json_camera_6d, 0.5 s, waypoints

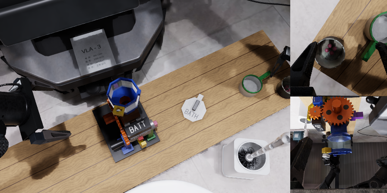R -180 27 560, 57 6 82, -40 -85 34, 100. L 385 -44 746, -21 68 70, -89 -43 15, 80. Camera 912, 0 -35 -94
{"right": {"position": [-0.180, 0.027, 0.560], "rotation": [-0.720, 0.522, 0.456, -0.401, -0.850, 0.340], "gripper": 0.100}, "left": {"position": [0.385, -0.044, 0.746], "rotation": [-0.411, 0.593, -0.693, -0.887, -0.434, 0.154], "gripper": 0.080}}

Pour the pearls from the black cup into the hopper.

{"right": {"position": [-0.180, 0.027, 0.559], "rotation": [-0.718, 0.523, 0.459, -0.399, -0.850, 0.345], "gripper": 0.101}, "left": {"position": [0.425, -0.055, 0.785], "rotation": [-0.284, 0.601, -0.747, -0.949, -0.289, 0.128], "gripper": 0.080}}
